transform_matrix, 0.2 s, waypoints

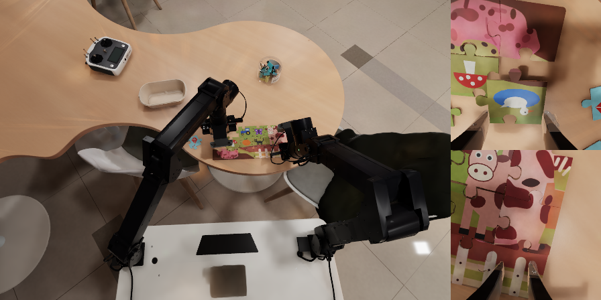R 331 -242 15, 35 6 -93, 17 -98 0, 23. L 408 9 31, -5 -2 -100, -6 100 -2, 51. Camera 11 -4 805, 39 -1 -92, -4 -100 -1
right matrix: 0.920 0.173 0.351 0.331 0.162 -0.985 0.062 -0.242 0.357 0.000 -0.934 0.015; gripper: 0.023
left matrix: -0.996 -0.064 -0.055 0.408 -0.063 0.998 -0.019 0.009 0.056 -0.016 -0.998 0.031; gripper: 0.051

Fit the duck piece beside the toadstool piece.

right matrix: 0.923 0.173 0.342 0.330 0.162 -0.985 0.061 -0.242 0.348 -0.001 -0.938 0.015; gripper: 0.022
left matrix: -0.995 -0.011 -0.097 0.401 -0.012 1.000 0.006 0.012 0.097 0.007 -0.995 0.023; gripper: 0.044
